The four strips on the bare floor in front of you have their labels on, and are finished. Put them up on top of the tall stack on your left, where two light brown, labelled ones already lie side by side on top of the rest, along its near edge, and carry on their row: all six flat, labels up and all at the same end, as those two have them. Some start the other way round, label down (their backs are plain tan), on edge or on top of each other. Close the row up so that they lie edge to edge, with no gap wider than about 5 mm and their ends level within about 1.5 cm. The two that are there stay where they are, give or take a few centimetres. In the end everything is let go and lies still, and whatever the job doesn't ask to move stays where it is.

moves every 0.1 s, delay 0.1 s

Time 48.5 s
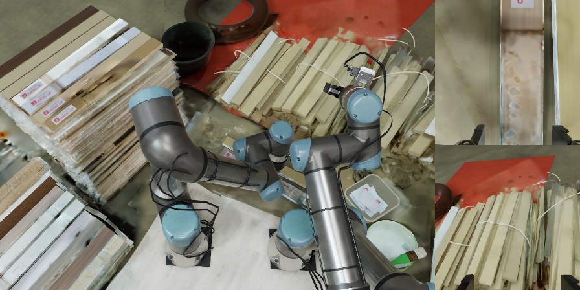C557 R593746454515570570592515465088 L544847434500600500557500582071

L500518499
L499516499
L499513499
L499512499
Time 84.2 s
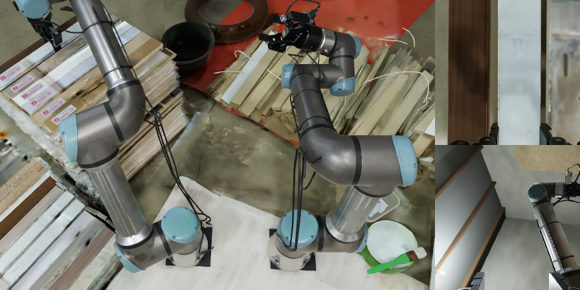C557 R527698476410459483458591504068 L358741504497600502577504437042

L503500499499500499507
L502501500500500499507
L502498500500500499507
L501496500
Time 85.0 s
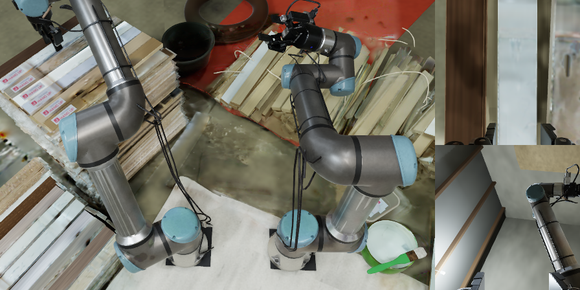C557 R527698476410459483458591504068 L359740503498600502577503437049

L500484500504500505500
L500483499504500505500
L500488499503500504500
L500491500502500503500
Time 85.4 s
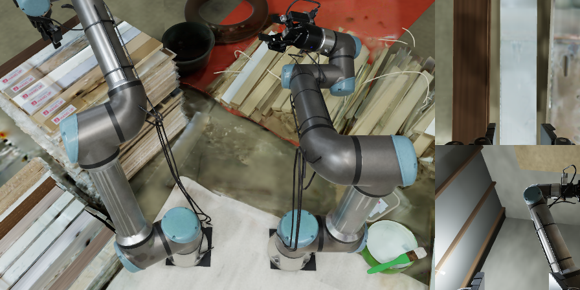C557 R527698476410459483458591504068 L359737503494600505577507437049

L500494500
L500496500
L501497499
L501497499
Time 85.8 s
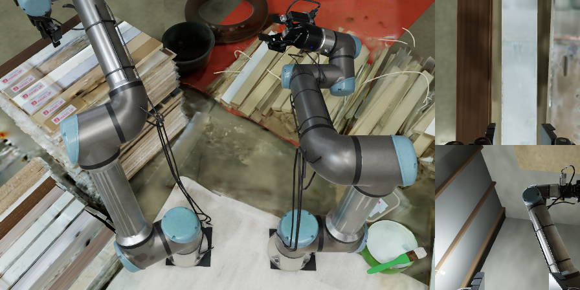C557 R527698476410459483458591504068 L359735503492600506577509437049

L501498499
hold
hold
hold
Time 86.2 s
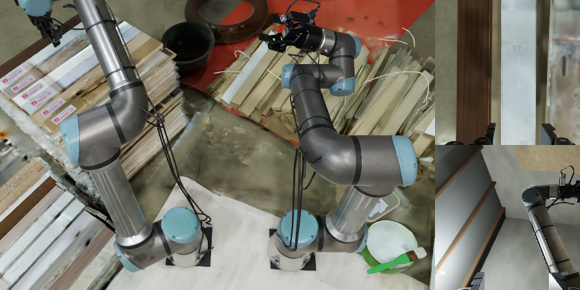C557 R527698476410459483458591504068 L359735503492599506577510437049

hold
hold
L497501503500500500460
L494502505501500501460
L490502509502500502460
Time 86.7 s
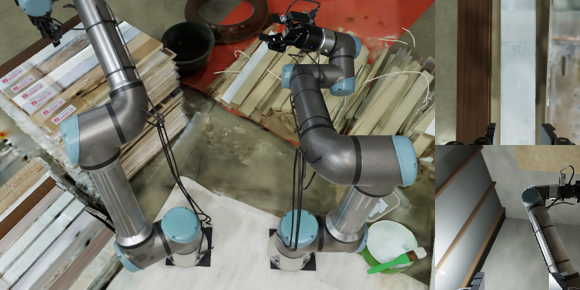C557 R527698476410459483458591504068 L359735503492599506577510437049

L487505512502500502490
L484505514503500503461
L483506515503500503476
L483506515503500504490
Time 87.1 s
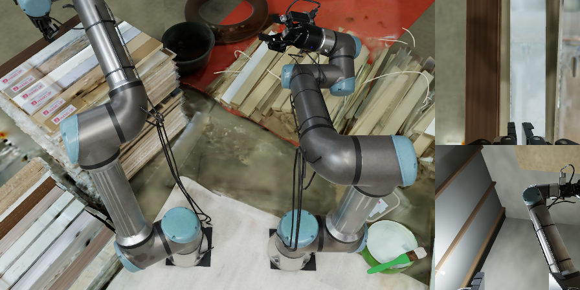C557 R527698476410459483458591504068 L357735506490599508577513437010

L483506515503500504490
L485509512502500503500
L487512510502500503500
L491515507
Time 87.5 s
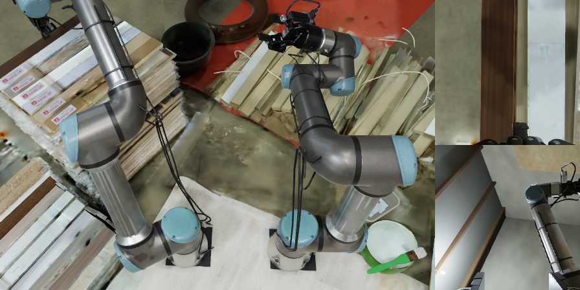C557 R527698476410459483458591504068 L353736509487599511576517438000

L494517504
L499514500
L503512496
L507509493
